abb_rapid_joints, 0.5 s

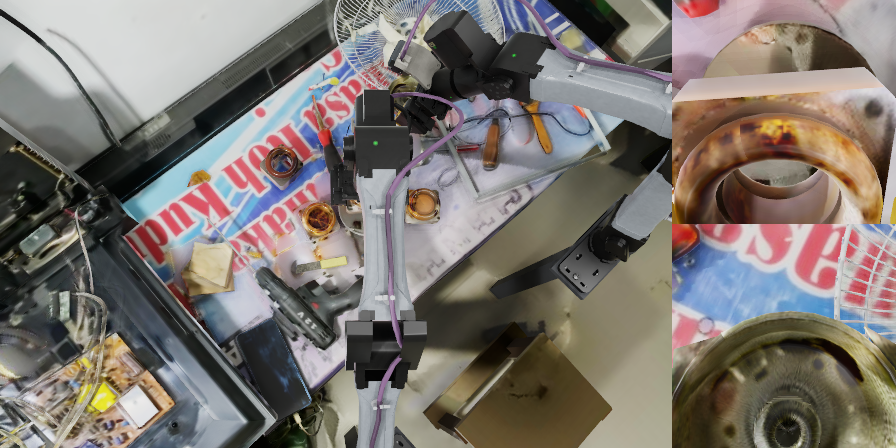R joints 13 102 78 -34 -5 -8, 435 -199 131, 51 19 -84, 37 -93 0, 78. L joints -43 143 147 -90 0 -1, 360 -21 113, 6 -5 -100, -67 -75 0, 73. Camera 198 212 958, 18 -18 -97, -68 -73 1
T_ROB_R: MoveAbsJ [12.7,101.7,78.1,-34.0,-4.7,-7.6], vmax, fine, tool0;
T_ROB_R: g_MoveTo 78.4;
T_ROB_L: MoveAbsJ [-42.6,143.2,147.1,-89.5,-0.1,-0.8], vmax, fine, tool0;
T_ROB_L: g_MoveTo 72.6;

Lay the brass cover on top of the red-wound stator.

T_ROB_R: MoveAbsJ [12.7,101.7,78.1,-34.0,-5.0,-7.8], vmax, fine, tool0;
T_ROB_R: g_MoveTo 73.5;
T_ROB_L: MoveAbsJ [-42.6,145.7,147.8,-89.1,0.0,-0.9], vmax, fine, tool0;
T_ROB_L: g_MoveTo 57.4;
